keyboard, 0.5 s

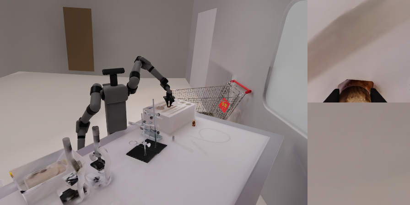R -599 1193 1273, 4 82 -57, -66 -41 -63, 89. L 146 695 1813, 0 100 -1, -98 0 -20, 21. Base. Camera 874, 0 34 94, 100 0 0

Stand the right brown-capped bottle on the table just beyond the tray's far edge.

L> a1 r17 s1 j1 x8
